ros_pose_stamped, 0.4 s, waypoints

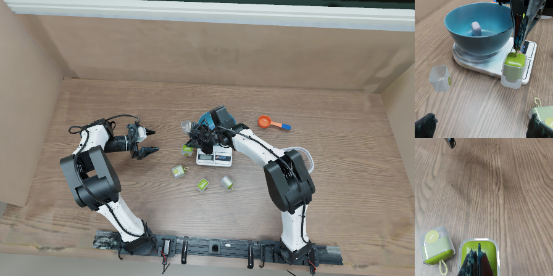R 358 126 133, -7 84 -54, 100 5 -4, 3. L 359 261 150, 33 -85 -40, -94 -34 -4, 67. Camera -18 32 928, 46 3 -89, 5 -100 0
right_pose: {position: {x: 0.3578, y: 0.1263, z: 0.1329}, orientation: {x: -0.613, y: -0.630, z: -0.314, w: 0.359}}
right_gripper: {position: 0.0028}
left_pose: {position: {x: 0.3591, y: 0.2614, z: 0.1499}, orientation: {x: 0.680, y: -0.488, z: 0.458, w: 0.299}}
left_gripper: {position: 0.0666}

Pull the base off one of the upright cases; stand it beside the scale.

right_pose: {position: {x: 0.3602, y: 0.1281, z: 0.1482}, orientation: {x: -0.592, y: -0.637, z: -0.328, w: 0.369}}
right_gripper: {position: 0.0000}
left_pose: {position: {x: 0.3555, y: 0.2389, z: 0.1452}, orientation: {x: 0.663, y: -0.501, z: 0.457, w: 0.319}}
left_gripper: {position: 0.0671}
